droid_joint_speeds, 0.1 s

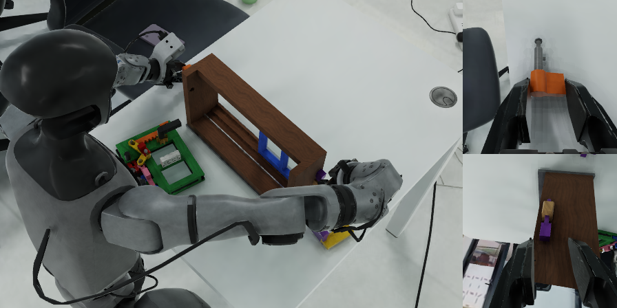R joints -89 -64 126 56 -98 34 -74, 343 -232 151, 18 56 -81, -98 10 -16, 32. L joints -40 42 -22 39 -38 19 -11, 417 229 20, 80 -17 -57, -22 -98 -1, 32. Camera -168 -475 1054, 40 38 -84, 69 -72 0

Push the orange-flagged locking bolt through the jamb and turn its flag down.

[0.00, 0.00, 0.00, 0.00, 0.00, 0.00, 0.00, 0.59, 0.11, 0.13, -0.04, 0.61, 0.14, -0.85, -1.02, 1.00]
